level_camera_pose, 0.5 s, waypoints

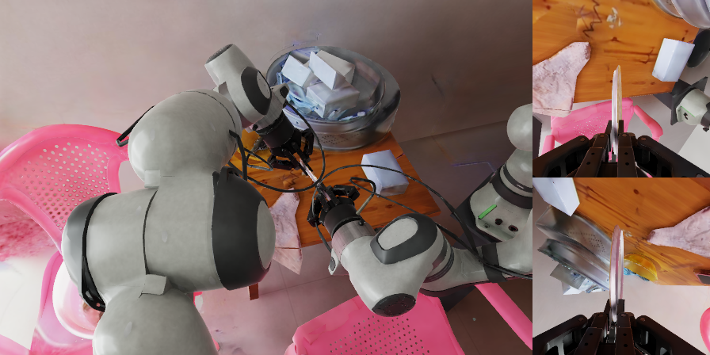R 132 746 529, -23 35 91, -80 47 -38, 10. L 98 744 589, 56 81 -17, 79 -46 41, 10. Camera 947, 0 80 60, 100 0 0
R533687382477535591420547462010 L525686397556581483579454541010

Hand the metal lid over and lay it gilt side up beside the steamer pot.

R534686382478534591420547463037 L523687397555581482579455541000
